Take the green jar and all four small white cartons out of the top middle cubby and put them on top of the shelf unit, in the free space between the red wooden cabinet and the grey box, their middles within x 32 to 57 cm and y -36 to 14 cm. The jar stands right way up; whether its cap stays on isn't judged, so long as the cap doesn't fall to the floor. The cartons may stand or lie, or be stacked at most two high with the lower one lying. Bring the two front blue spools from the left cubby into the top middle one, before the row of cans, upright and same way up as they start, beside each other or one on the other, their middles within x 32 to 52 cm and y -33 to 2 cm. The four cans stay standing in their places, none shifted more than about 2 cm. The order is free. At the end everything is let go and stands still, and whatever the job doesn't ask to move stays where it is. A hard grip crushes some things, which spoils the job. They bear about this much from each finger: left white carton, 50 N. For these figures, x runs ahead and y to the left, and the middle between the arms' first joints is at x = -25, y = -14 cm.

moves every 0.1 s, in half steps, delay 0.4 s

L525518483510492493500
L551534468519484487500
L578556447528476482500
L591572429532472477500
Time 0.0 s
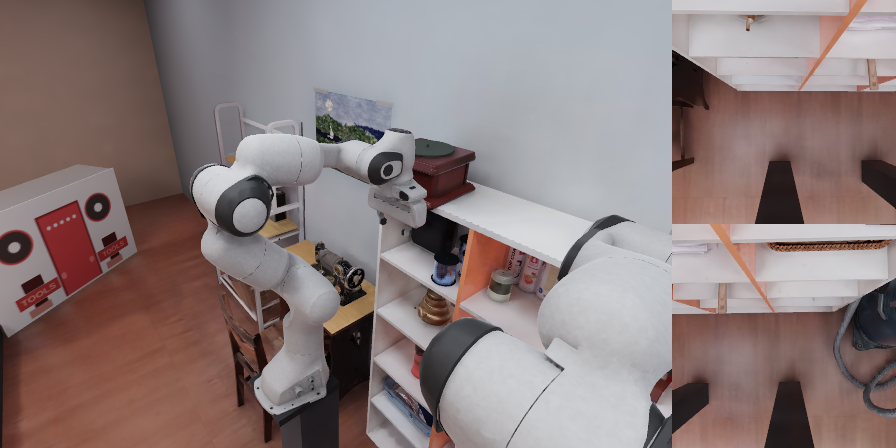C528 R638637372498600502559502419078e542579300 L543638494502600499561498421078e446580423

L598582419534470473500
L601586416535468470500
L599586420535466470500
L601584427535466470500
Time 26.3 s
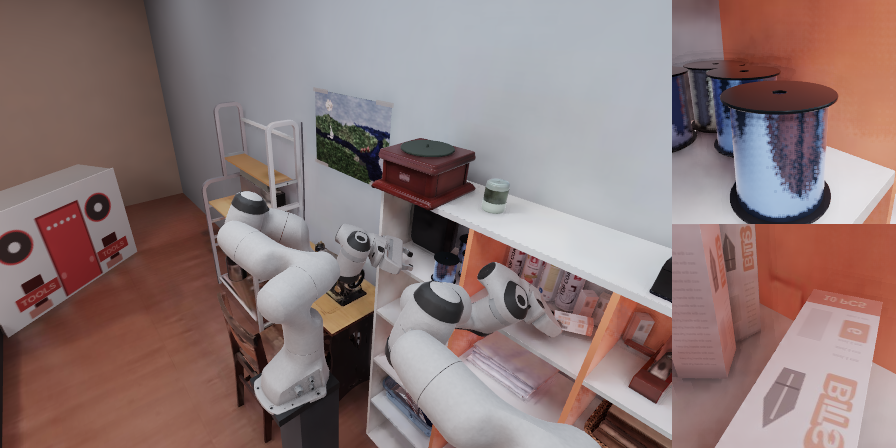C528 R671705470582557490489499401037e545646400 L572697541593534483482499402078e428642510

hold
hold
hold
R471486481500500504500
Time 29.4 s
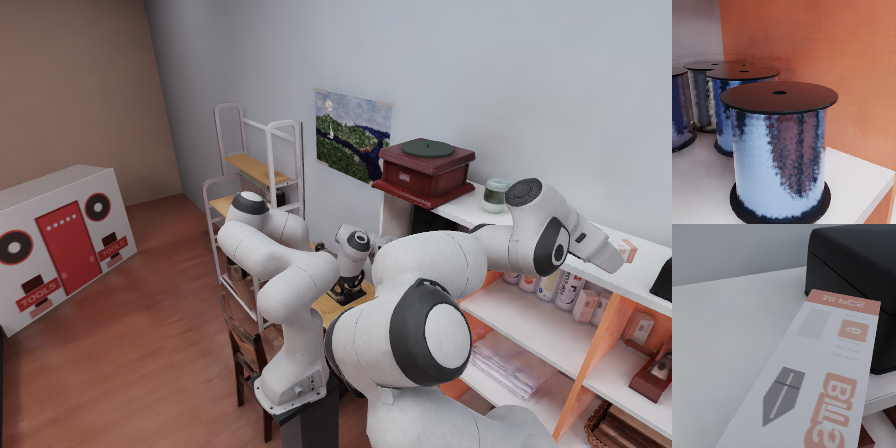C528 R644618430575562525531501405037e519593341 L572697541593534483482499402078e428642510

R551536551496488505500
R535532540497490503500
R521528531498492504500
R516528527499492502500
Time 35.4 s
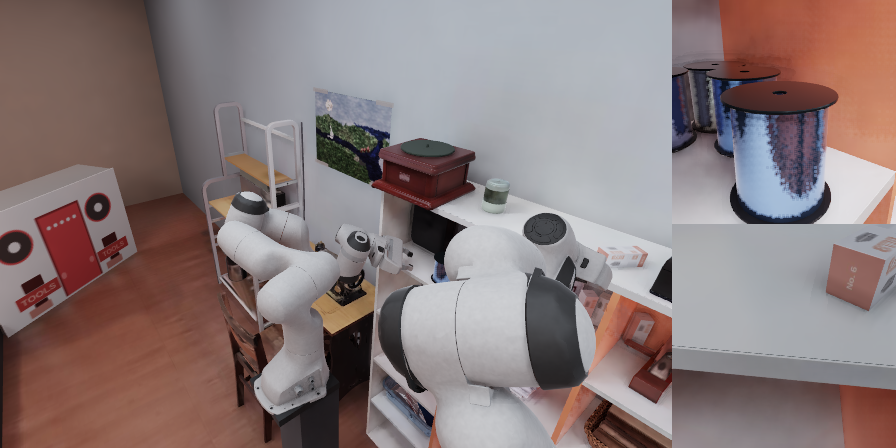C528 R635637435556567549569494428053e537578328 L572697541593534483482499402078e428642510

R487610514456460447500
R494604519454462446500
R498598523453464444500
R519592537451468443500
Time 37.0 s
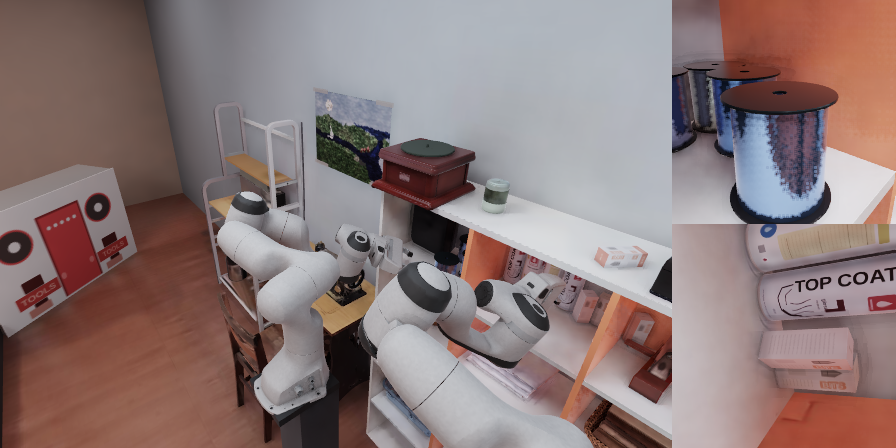C528 R658685461586543527541409513053e532625389 L572697541593534483482499402078e428642510

R491488531495494498500
R486488527496494500500
R486486527496494500500
R488488521
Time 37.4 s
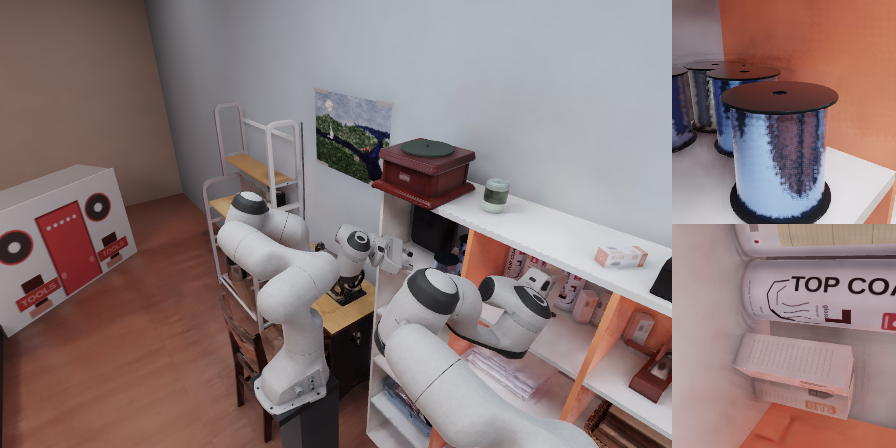C528 R667688468590538521534408522053e539633395 L572697541593534483482499402078e428642510

R492490514
R496490505
R498492499
R500494496
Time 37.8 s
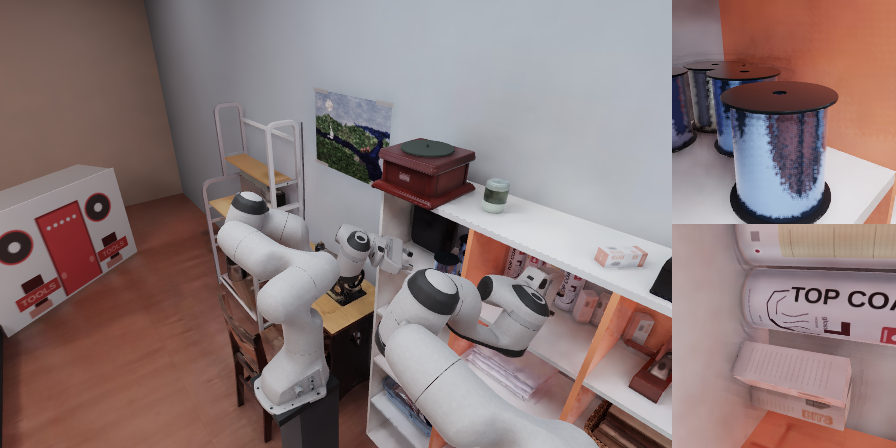C528 R666688471590538522532408524053e540634395 L572697541593534483482499402078e428642510

R500498496
R500500496
R500500496
R500502496
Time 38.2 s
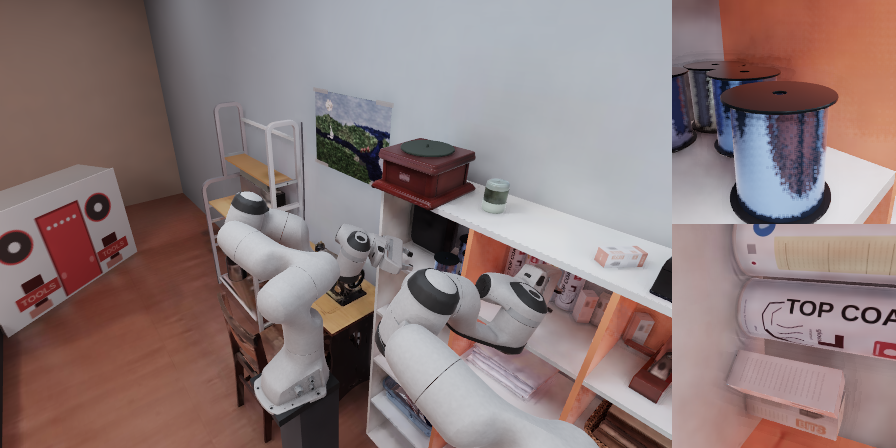C528 R666687472590537523531408525053e540634395 L572697541593534483482499402078e428642510

R500504496
R500506496
R500506496
R499506497
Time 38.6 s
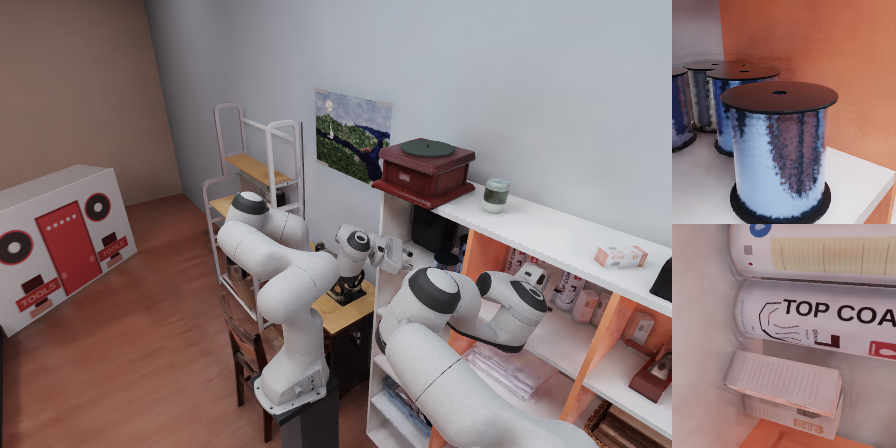C528 R666686472590538523532409525053e540633395 L572697541593534483482499402078e428642510

R498504499
hold
hold
hold
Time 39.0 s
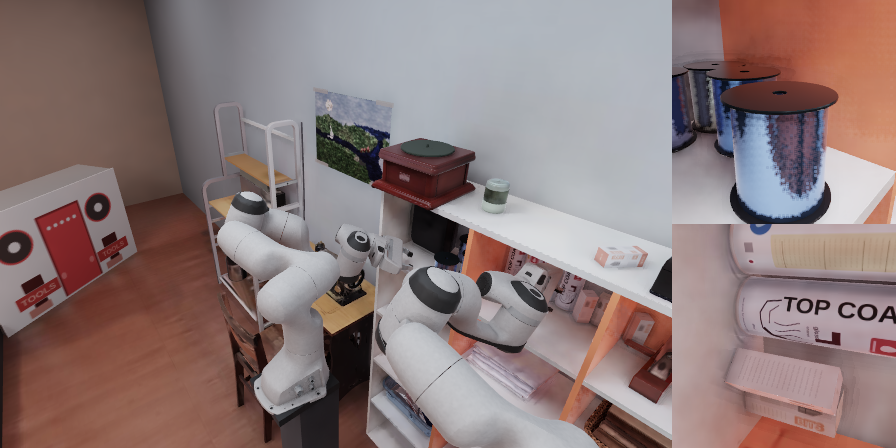C528 R666686472590538522532409525053e540632395 L572697541593534483482499402078e428642510

hold
R527500514505510502500
R554502526510522507500
R562502532512526508500
R575502549516530509500
R582502556519534511500
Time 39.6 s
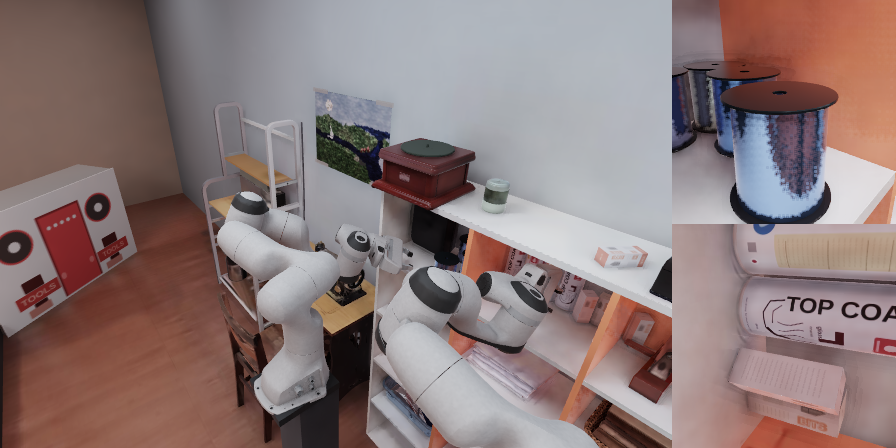C528 R666687472590538522533409525053e541632395 L572697541593534483482499402078e428642510

R569506553518532508500
R571510556520534509500
R573516557520536509500
R562520552518532508500
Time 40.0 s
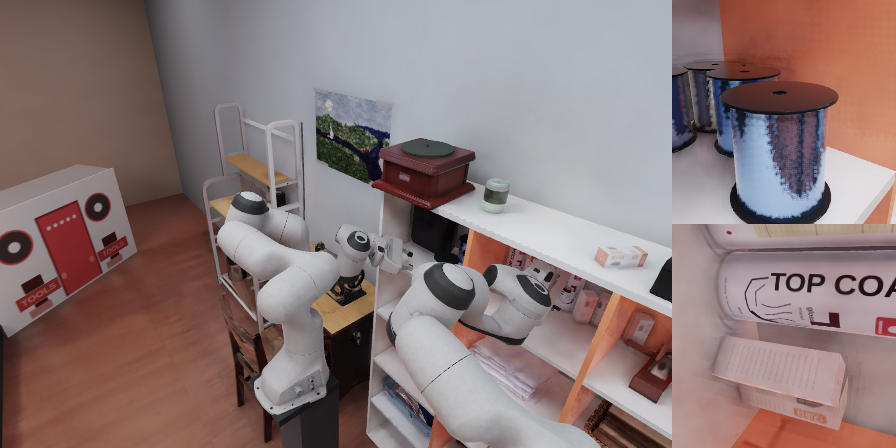C528 R674686473590541512538410519053e548631398 L572697541593534483482499402078e428642510

R566526538516520509500
R570532525511512509500
R558542513507508510500
R547542508505506509500
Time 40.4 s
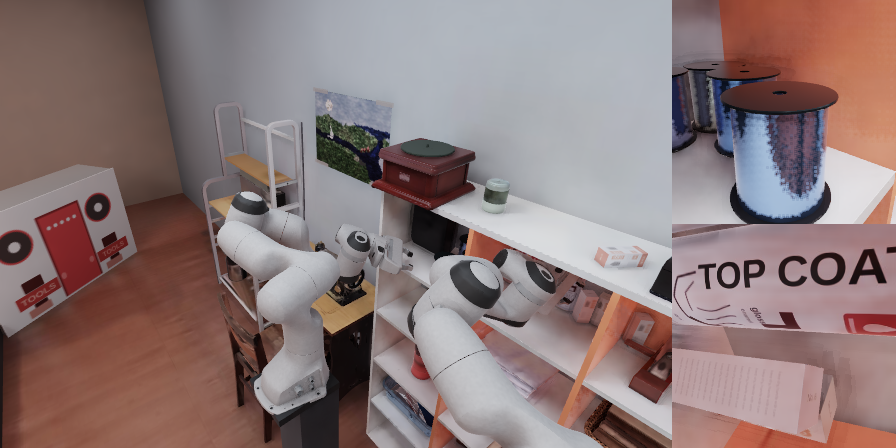C528 R686684479590545500544411507053e560631401 L572697541593534483482499402078e428642510

R524552511503504508500
R505560513502502505500
R493570515
R489574515
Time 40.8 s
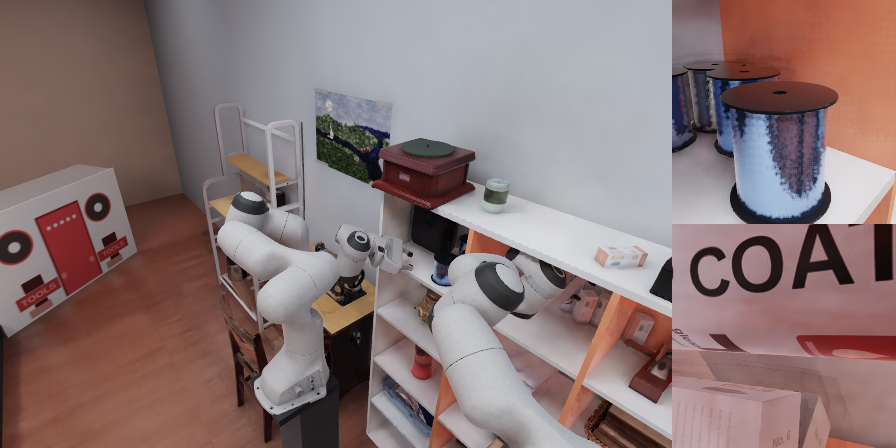C528 R696685481588548497548412500053e571632402 L572697541593534483482499402078e428642510

R492570512
R497566512
R492560512502502501500
R485556513
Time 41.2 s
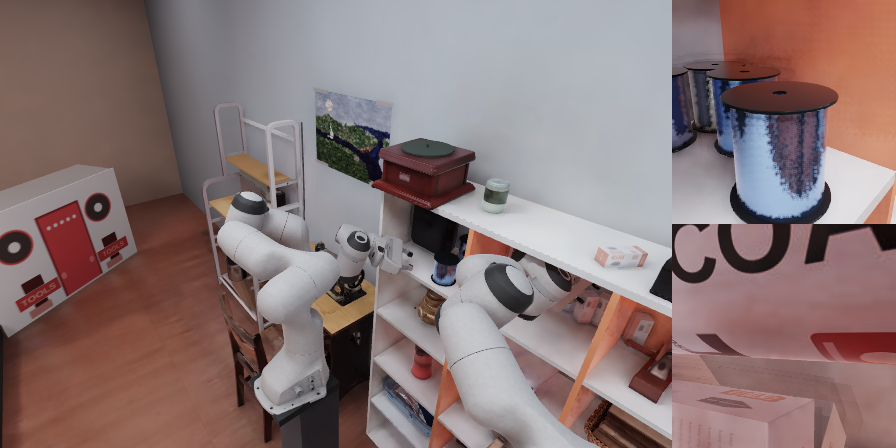C528 R698689481586551497551414499053e575633402 L572697541593534483482499402078e428642510

R468550517502504505500
R453544516501506507500
R441540515499510506500
R429540512499514508500
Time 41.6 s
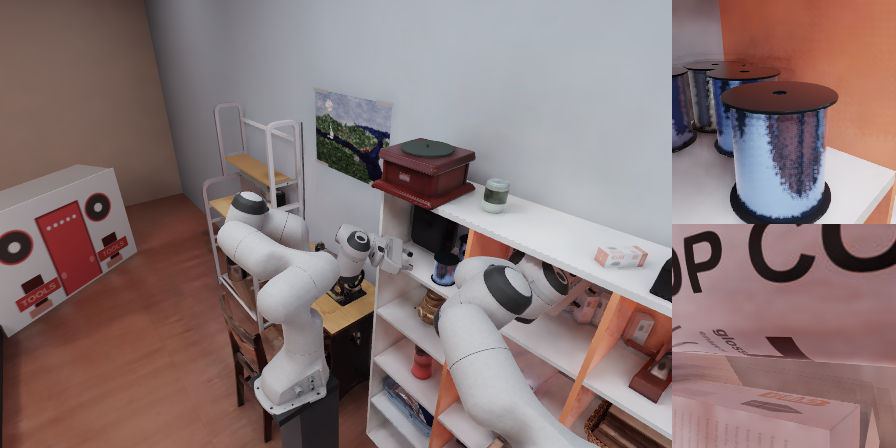C528 R696693481585552497552415500053e575634402 L572697541593534483482499402078e428642510

R425538510498514505500
R429536508499516502500
R446530502501516498507
R464520497502514496507
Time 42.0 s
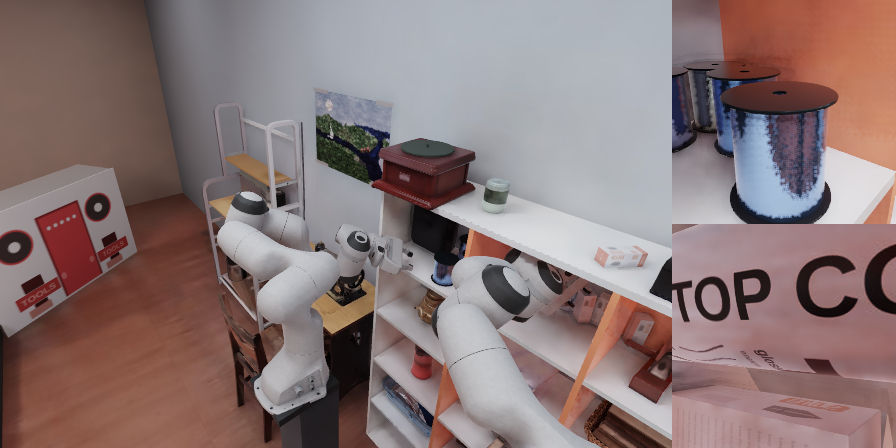C528 R692693482584553496553415500054e573634402 L572697541593534483482499402078e428642510

R485502495501514487500
R497488492501512478500
R508486493501512478500
R516492494498512479500
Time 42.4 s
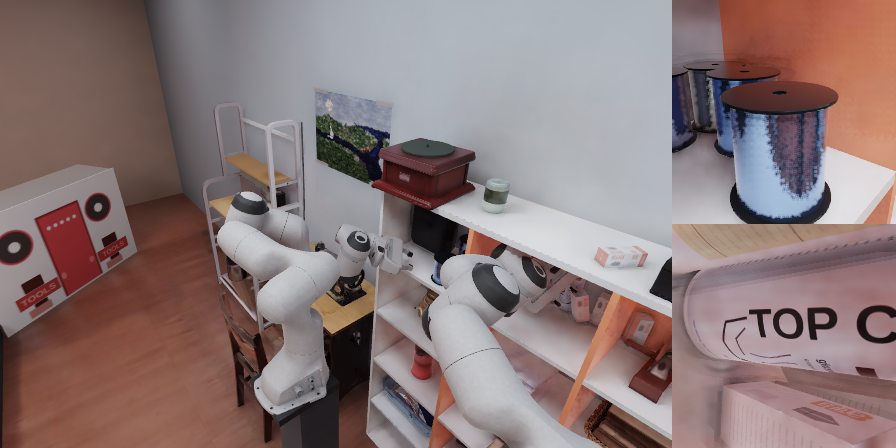C528 R683694484583555491555416500059e568633402 L572697541593534483482499402078e428642510

R525502494497514488500
R532508497497518497500
R534526502495520511500
R535542505496522523500
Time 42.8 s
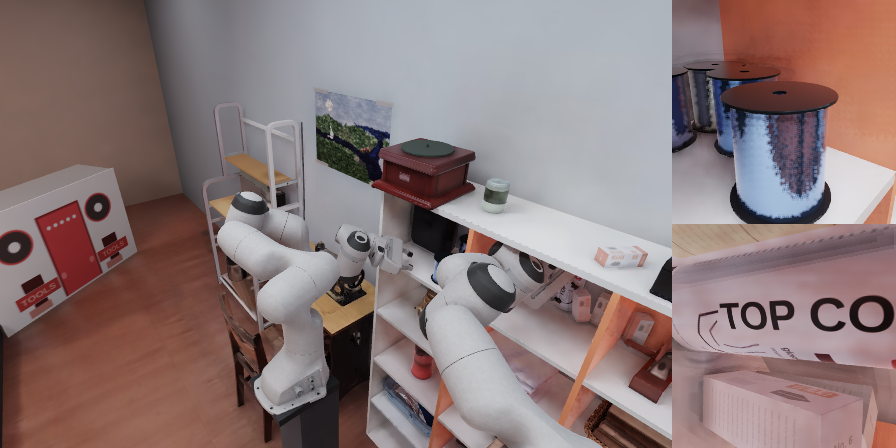C528 R684689483585552488552415498061e567633402 L572697541593534483482499402078e428642510

R526546511497520521500
R513544515497520516500
R490542517498516510495
R471546520497514507495
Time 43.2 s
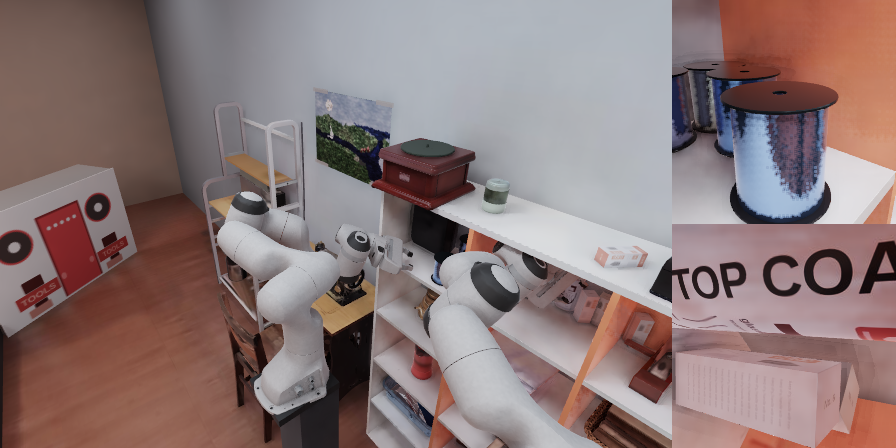C528 R687688480583552480552415496061e570633402 L572697541593534483482499402078e428642510

R500500500500500500500
R500500500
R505498498
R503504499
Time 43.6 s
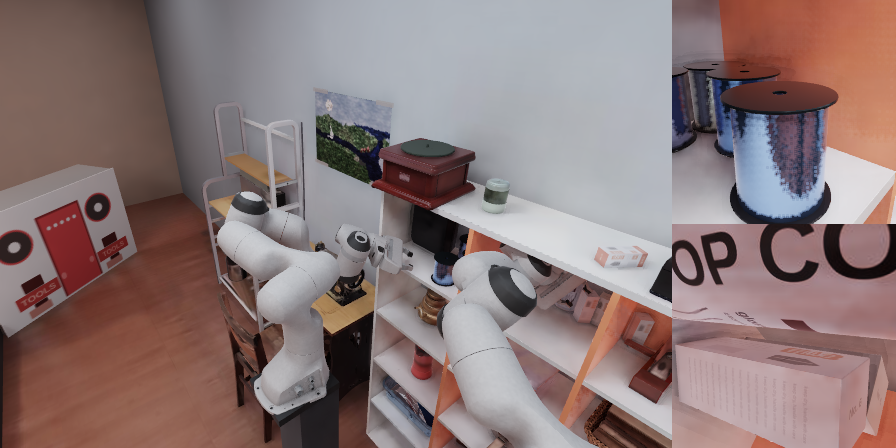C528 R690691479578556472557418493054e577635402 L572697541593534483482499402078e428642510

R502506501
R502508501
R501510503
R501512503
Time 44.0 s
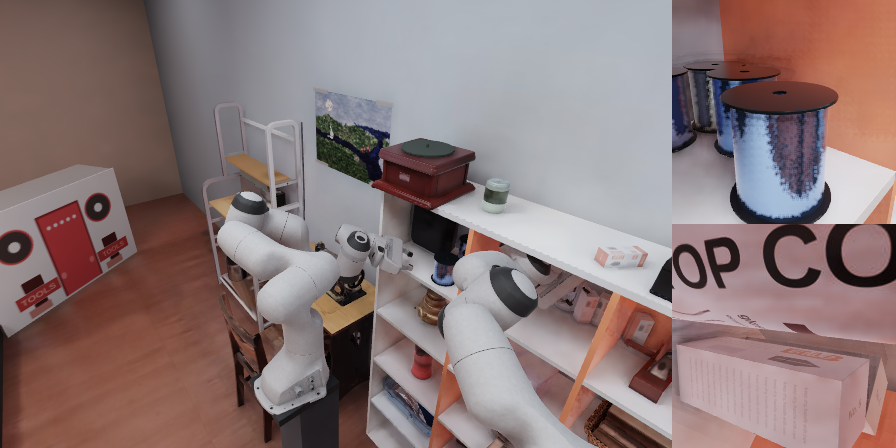C528 R690691479578556471557418494054e578635402 L572697541593534483482499402078e428642510

R500514504
R502516505
R502516505
R500514511506490492500
R498512519510478483500
R500500500500500500500
R500500500500500500500
R494504493497506503500
R496506489
R496506489
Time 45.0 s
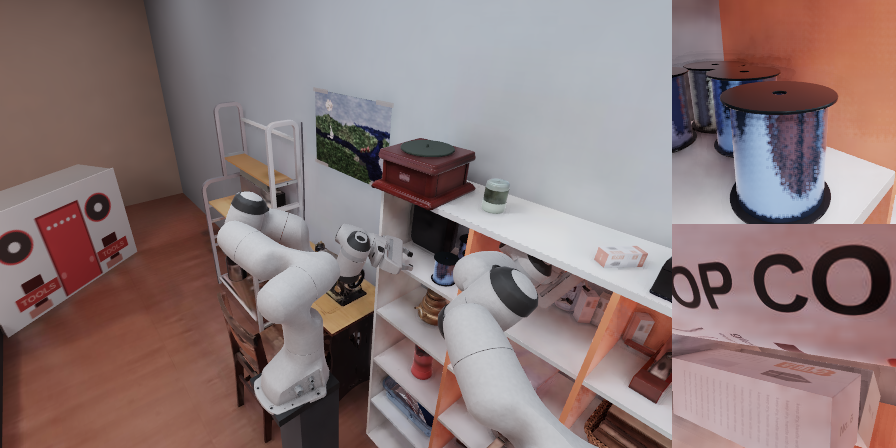C528 R691690481580555476556417495054e578635402 L572697541593534483482499402078e428642510

R496508489
R496508489
R494510489
R494514489
R492516488
R492516488
R499518487500502500500
R508518486501500498500
R517520486502498496500
R524520486503494493500
R527522488504494491500
R527524488504494491500
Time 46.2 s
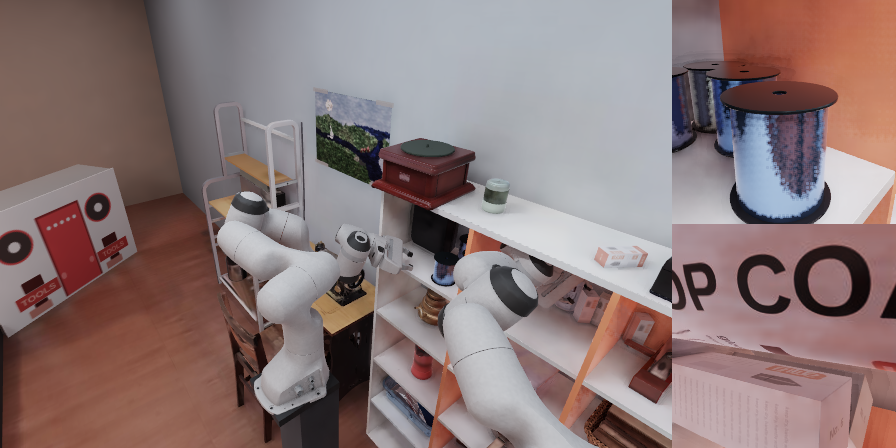C528 R692689481580554476555417495054e578635402 L572697541593534483482499402078e428642510

R517534490501496492500
R507544494501498494500
R497556497499500493500
R492566499498500495500
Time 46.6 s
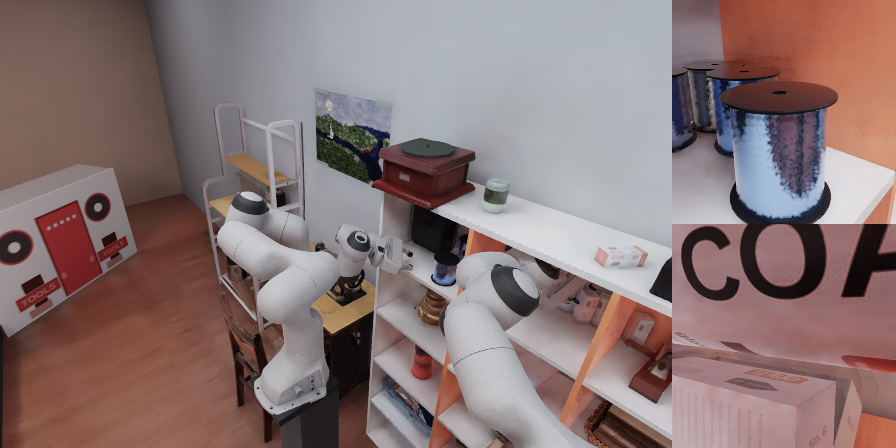C528 R696689480582553480554416495054e578635402 L572697541593534483482499402078e428642510

R491570500499500493500
R494568499499500493500
R487564501501500494500
R479558502502502496500
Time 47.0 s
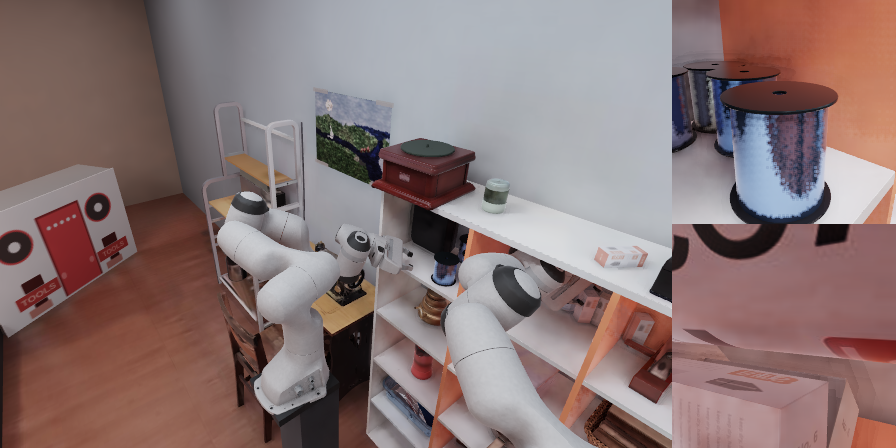C528 R698690479583553481553416495054e579635402 L572697541593534483482499402078e428642510

R463550503502502501500
R445548506500502504500
R429546508500504504500
R419548505499506506500
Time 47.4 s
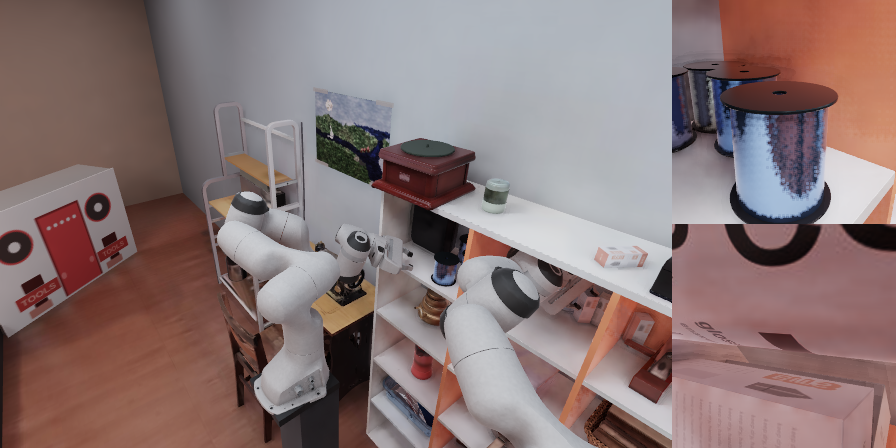C528 R697693479582553482554416496055e579636402 L572697541593534483482499402078e428642510

R419546501500508504500
R423546496499510502500
R441538491500510500506
R460524487499510497506
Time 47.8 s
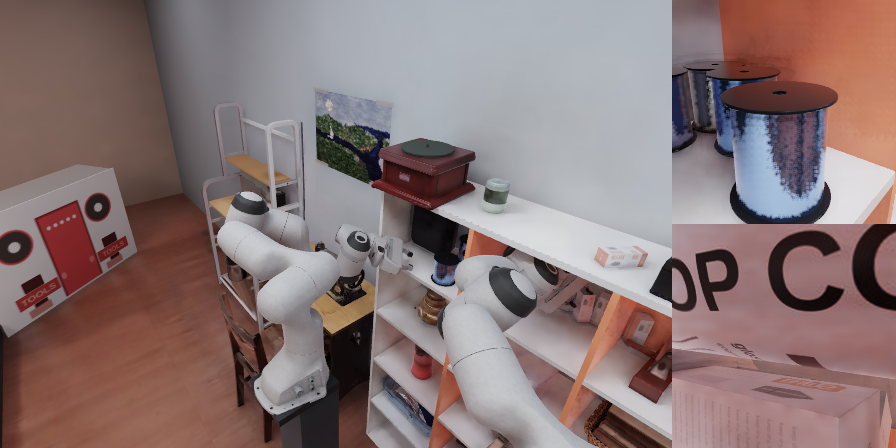C528 R693693481582554483554416497055e577636402 L572697541593534483482499402078e428642510

R479506484500510489500
R492490483500510480500
R504486482498508479500
R512490483498508479500
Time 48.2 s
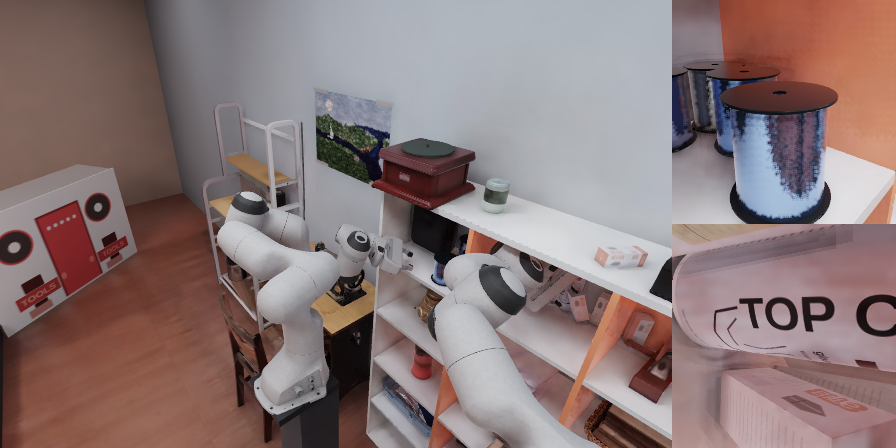C528 R684694483582555482555417497059e572635402 L572697541593534483482499402078e428642510

R517500486498508486500
R521508487499508493500
R522522490499508497500
R520532494499508502500
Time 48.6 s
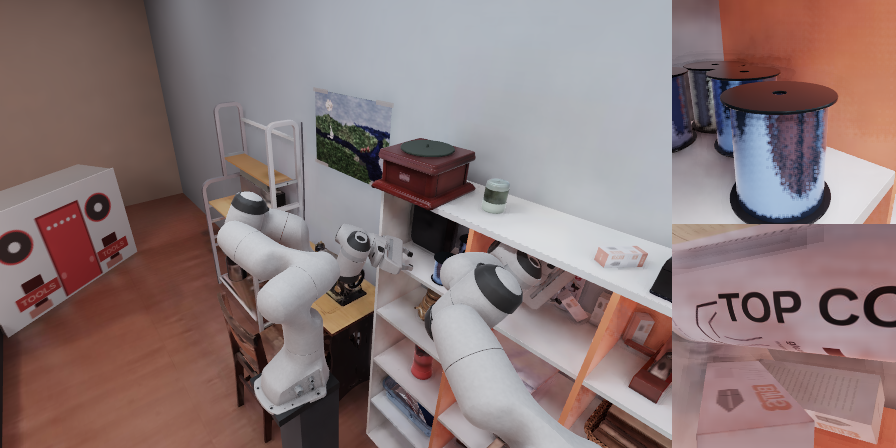C528 R684690483583552480552415496060e570634402 L572697541593534483482499402078e428642510

R516540498498508504500
R510546502499508508500
R499550506498506510500
R492552507498506510500
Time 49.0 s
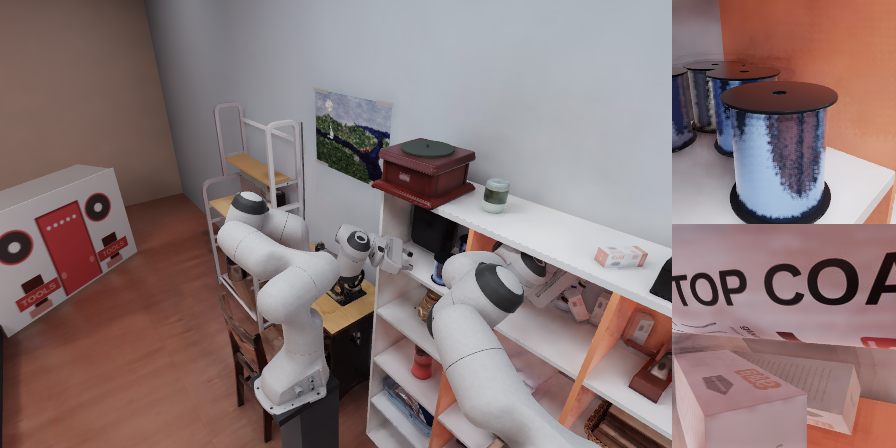C528 R687688481584550478550414495060e571634402 L572697541593534483482499402078e428642510

R483554510499506513495
R474554510498506514495
R472554509500504515495
R472554509500504515500
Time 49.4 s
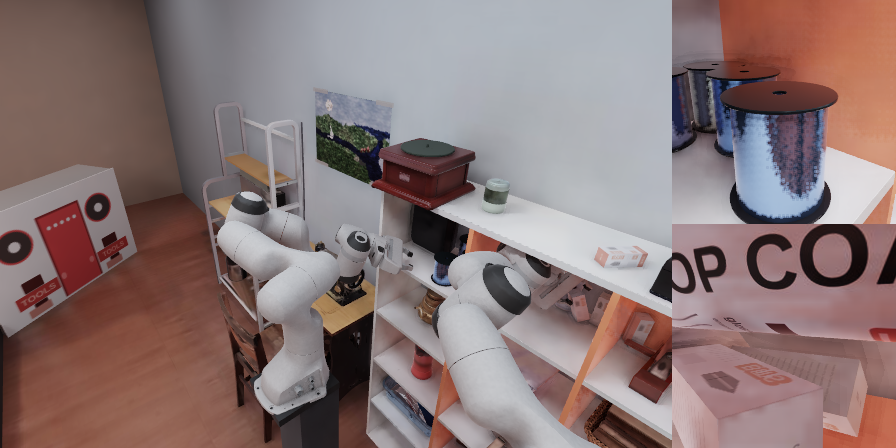C528 R690689480582552476552415494060e574634402 L572697541593534483482499402078e428642510

R478548505501504513494
R485542504500504511494
R490538502500504509495
R493536501499504506494
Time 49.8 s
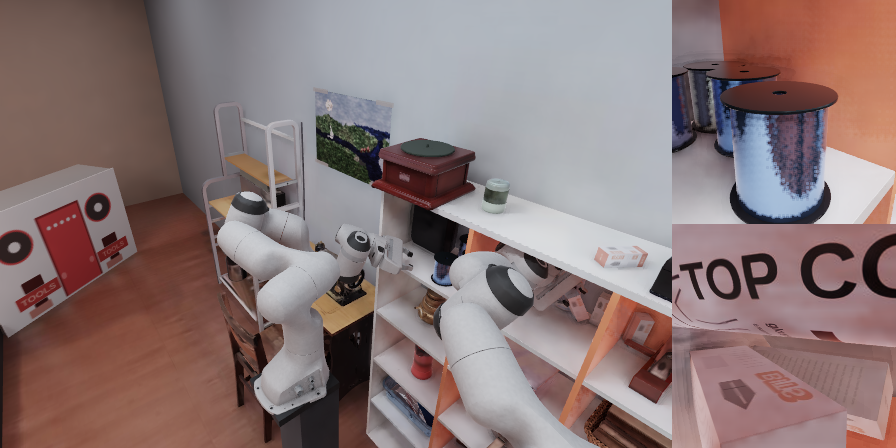C528 R688692480580555475555417494052e575635402 L572697541593534483482499402078e428642510

R493536501499504506495
R492536503499504506494
R492534503499502506494
R497532501498502504495
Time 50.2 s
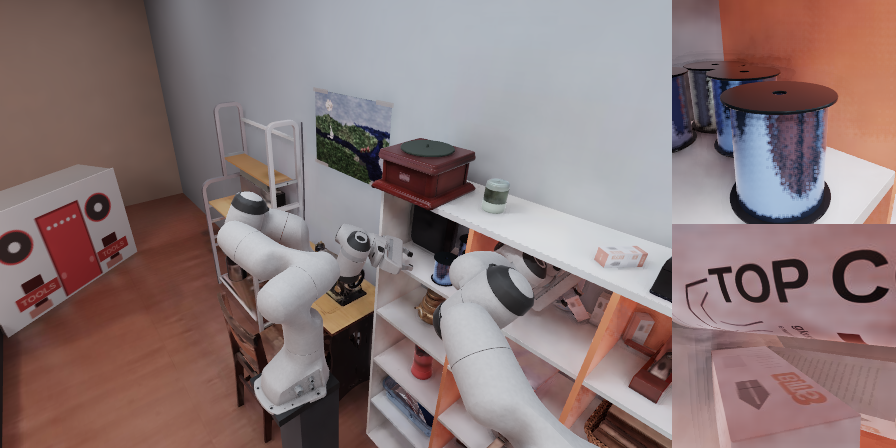C528 R687693481578557475557418493042e575634402 L572697541593534483482499402078e428642510

R503530499500500500494
R505528498498500499495
R505528498498500499495
R498522495498500495507
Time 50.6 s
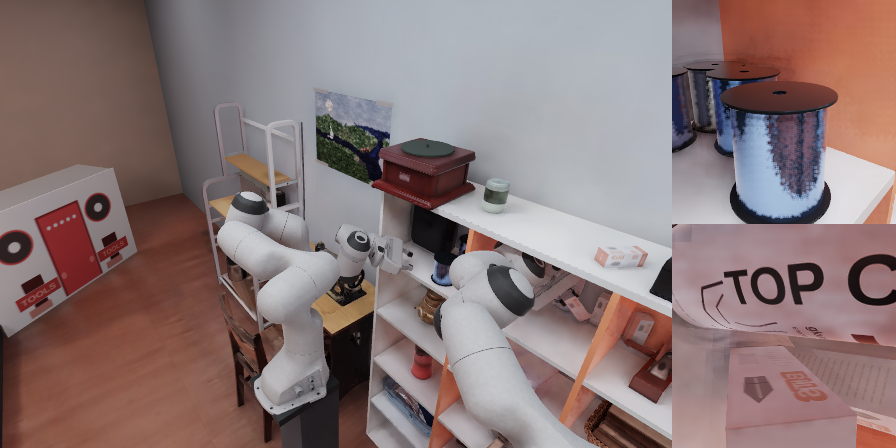C528 R685694481576559474559420492038e575634402 L572697541593534483482499402078e428642510

R493518492498500490500
R479506488496498480500
R466494483495496472500
R471492482495496472500
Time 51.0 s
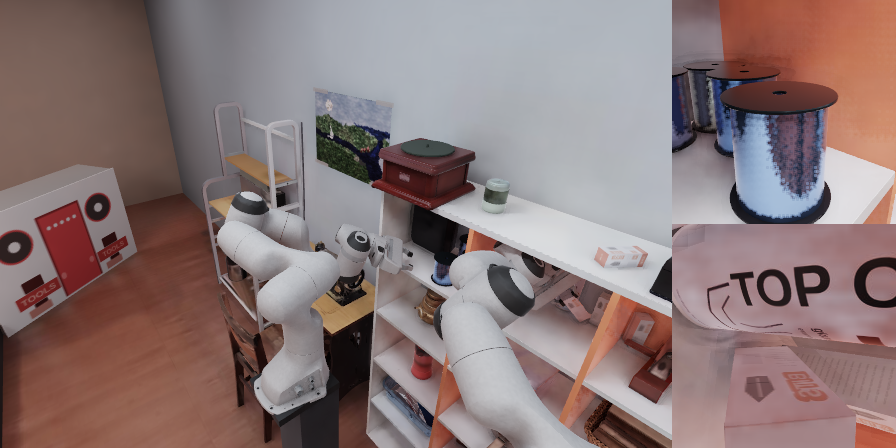C528 R685694481576560474560420492037e575634402 L572697541593534483482499402078e428642510

R477488483498498475500e434518501
R489484486499498478500e452512500
R499482488501498483500
R504480491505500485500
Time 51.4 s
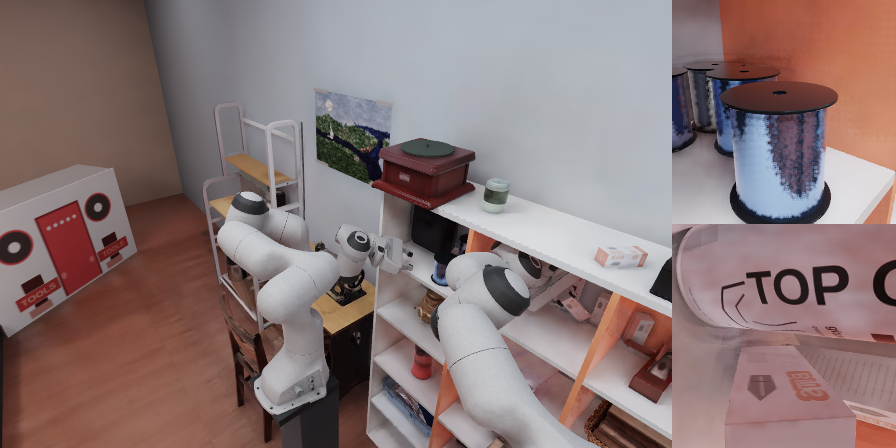C528 R683695481578557474558419494037e573635403 L572697541593534483482499402078e428642510

R504480491504500486500
R501482492503500488500
R496488494500498491500
R495494498499498493500
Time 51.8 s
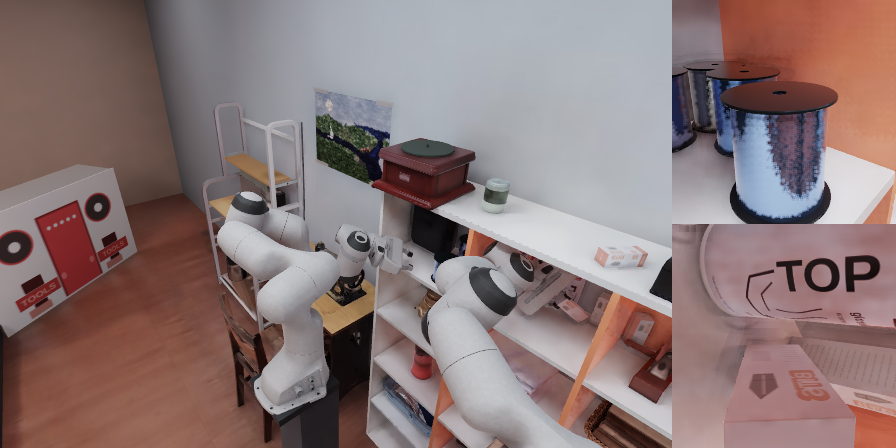C528 R680696480580553474554416496036e568637403 L572697541593534483482499402078e428642510

hold
hold
R504500500
R506500501
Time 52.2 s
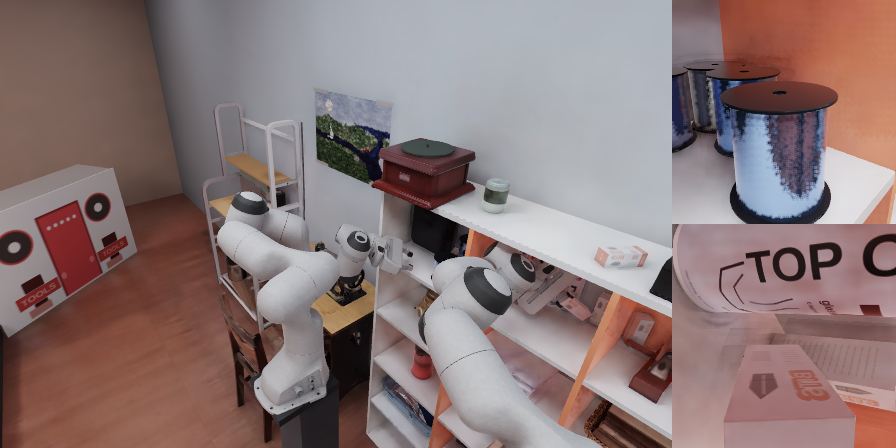C528 R681694479583550474551414494036e566637403 L572697541593534483482499402078e428642510

R505500502
R504500502
R504500502
R504500502
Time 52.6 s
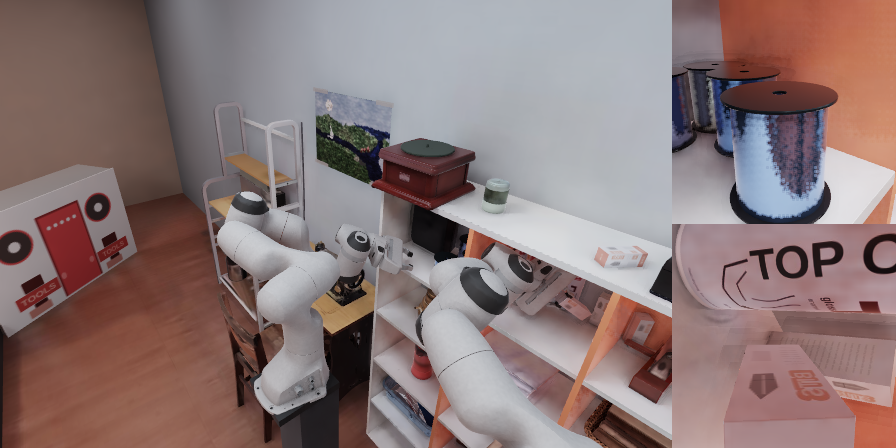C528 R680694479584548474549413495036e565637403 L572697541593534483482499402078e428642510

R503500503
R503500503
hold
R500500504
R500500504
R500500504
R500500504
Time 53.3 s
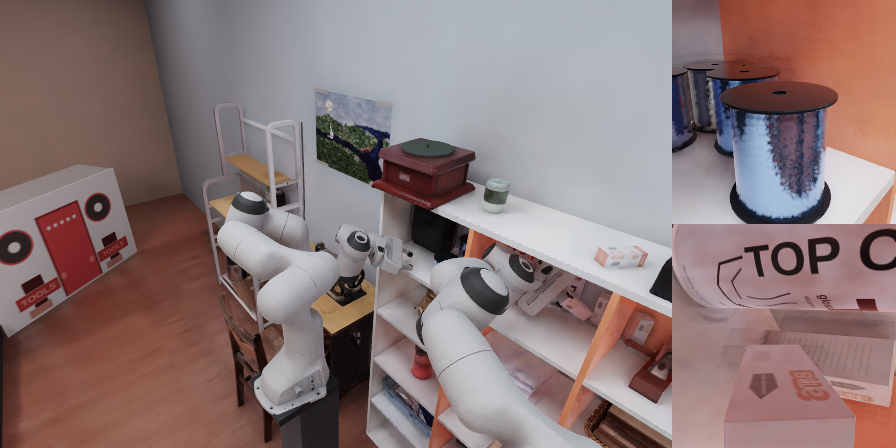C528 R681693479584548474549413495036e565637403 L572697541593534483482499402078e428642510

R498502504
hold
hold
hold
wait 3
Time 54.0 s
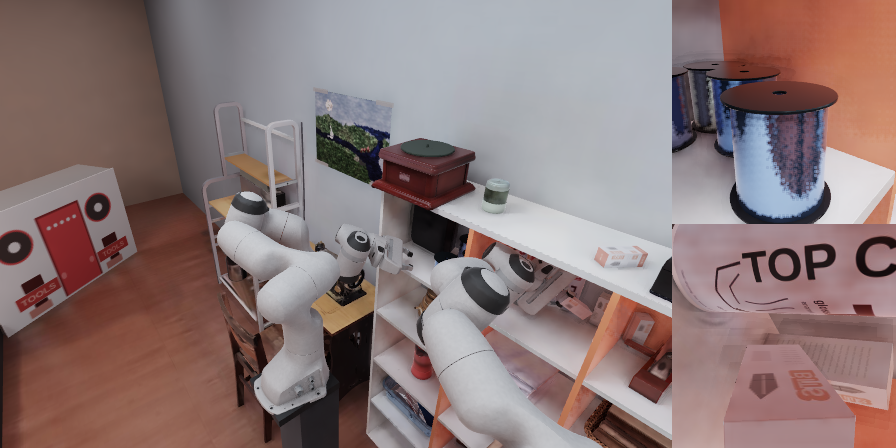C528 R681693479584548475549413495036e565637403 L572697541593534483482499402078e428642510

hold
R471490482494486499500
R443484466487472499500
R404476440485458500500
R371468412482454501500
R345466382492464503500
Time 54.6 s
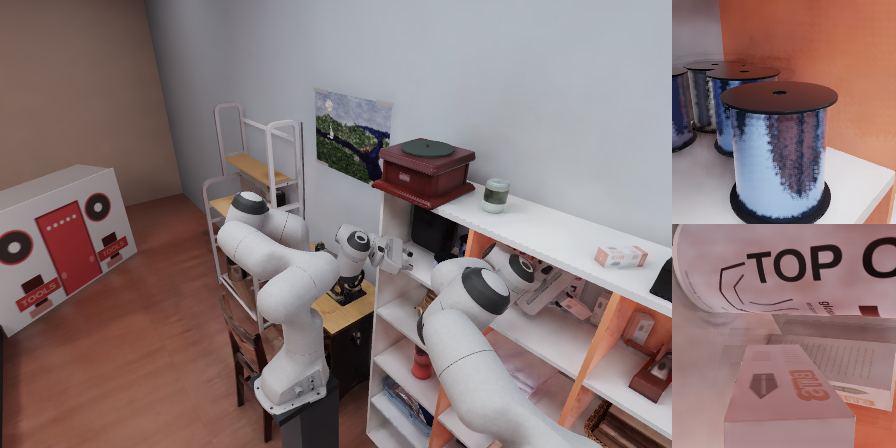C528 R681694480584548475549413496036e564637402 L572697541593534483482499402078e428642510

R332470361501476507500
R337480355521498512500
R351490357536516512500
R370498365551532514500
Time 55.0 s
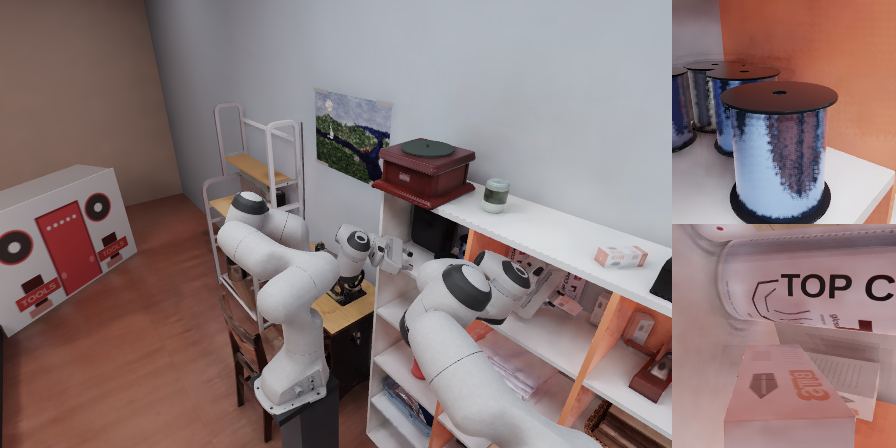C528 R671691478590543490544411510036e552633399 L572697541593534483482499402078e428642510

R386502377557542515500
R398498386561546516500
R401494392563548517500
R403478404567544517500
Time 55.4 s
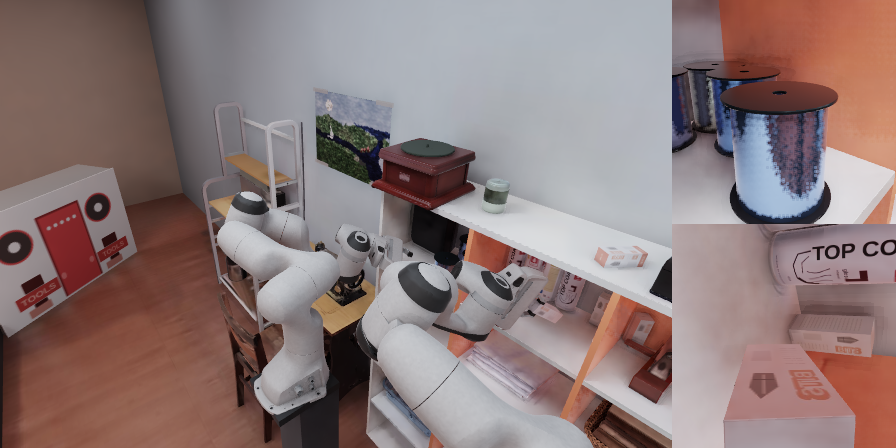C528 R648688463590544497544410504036e529624386 L572697541593534483482499402078e428642510

R403466408569542518500
R409438424572532515500
R415416436575526514500e440466366
R429388457574514511500
